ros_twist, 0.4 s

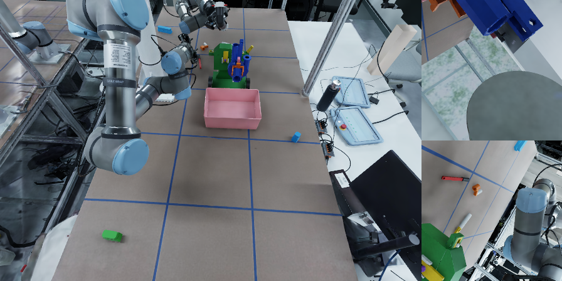R 278 -136 402, 17 94 -31, -46 35 81, 48. L 415 -47 460, 40 -91 -3, 74 30 60, 36. Camera 420 -1132 1012, -3 57 -82, 100 5 0

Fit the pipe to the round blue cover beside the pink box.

right_twist: {linear: {x: 0.000, y: 0.000, z: 0.000}, angular: {x: 0.00, y: 0.00, z: 0.00}}
right_gripper: {position: 0.047}
left_twist: {linear: {x: 0.000, y: -0.001, z: 0.000}, angular: {x: 0.00, y: 0.00, z: 0.00}}
left_gripper: {position: 0.000}
